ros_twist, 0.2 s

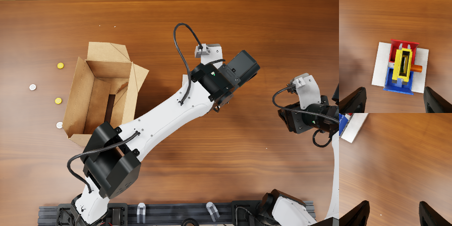R 266 -301 171, 43 20 -88, 36 -93 -4, 49. L 357 -76 177, 53 2 -84, 5 -100 0, 57. Camera 32 32 908, 30 -1 -95, -2 -100 0

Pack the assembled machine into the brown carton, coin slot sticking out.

right_twist: {linear: {x: -0.004, y: 0.000, z: 0.000}, angular: {x: 0.01, y: 0.01, z: -0.01}}
right_gripper: {position: 0.050}
left_twist: {linear: {x: 0.006, y: 0.005, z: -0.001}, angular: {x: -0.02, y: 0.01, z: 0.03}}
left_gripper: {position: 0.057}
